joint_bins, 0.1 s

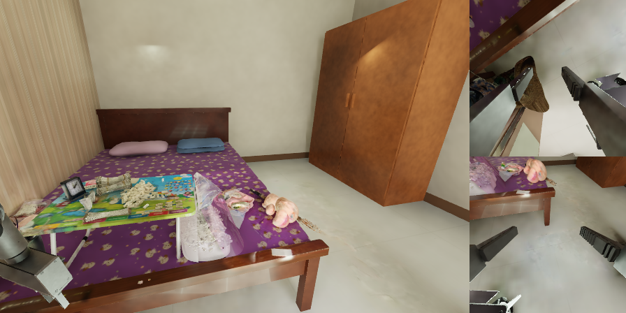R joints 79 -67 -62 -148 36 87 4, 406 -391 -56, 81 2 -59, 4 -100 1, 92. L joints -124 -63 106 -126 -48 133 -28, 481 442 -52, 18 -3 -98, -25 -97 -2, 42. Torso joints 241. Base. Head 0 19. Camera 125 -2 454, 95 1 -32, 2 -100 1

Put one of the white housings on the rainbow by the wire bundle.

128 128 128 128 128 128 128 255 128 133 129 129 122 123 128 73 132 128 128 128 128 128
